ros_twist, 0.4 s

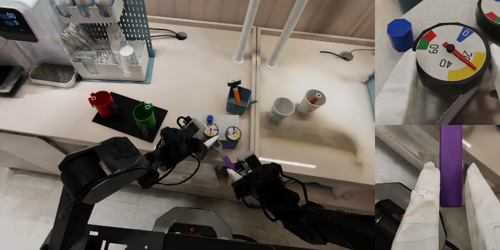R 264 -93 108, 58 41 -70, 58 -82 0, 16. L 373 -8 124, 67 -65 -36, -69 -72 0, 50. Camera 69 30 762, 45 4 -89, 10 -100 0

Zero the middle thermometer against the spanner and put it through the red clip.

right_twist: {linear: {x: 0.001, y: 0.001, z: 0.003}, angular: {x: 0.00, y: 0.00, z: 0.00}}
right_gripper: {position: 0.000}
left_twist: {linear: {x: 0.002, y: 0.000, z: 0.103}, angular: {x: 0.00, y: 0.00, z: 0.00}}
left_gripper: {position: 0.009}
